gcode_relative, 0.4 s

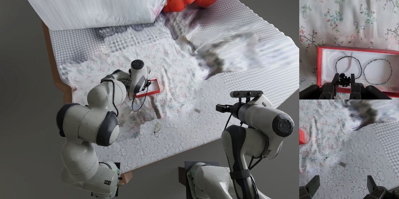R 346 -352 393, 47 0 -88, 4 -100 2, 88. L 564 91 88, 5 -6 -100, 33 -94 7, 25. Camera 75 49 1190, 35 -1 -94, 2 -100 2

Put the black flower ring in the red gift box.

T2 G91 G1 X0.6 Y1.1 Z-10.1 A0.0 B0.0 C0.0 S0.0
